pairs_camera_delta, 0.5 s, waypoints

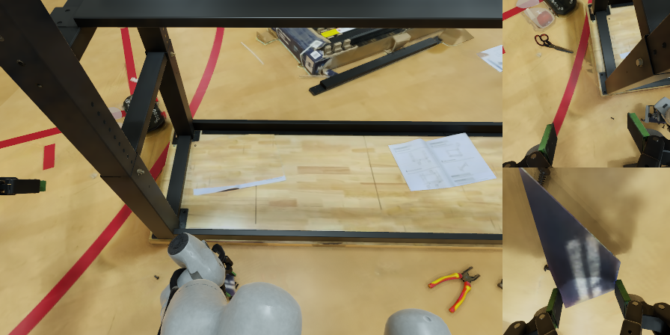R -76 421 993, 36 62 69, 23 -78 58, 68. L -496 39 604, 3 5 100, 100 2 -3, 88. Camera 1118, -1 -53 -85

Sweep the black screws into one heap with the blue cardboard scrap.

R: position x=-85 y=+5 z=-9 rotation rx=+0.1 ry=+25.3 rz=+40.7 grip=-13
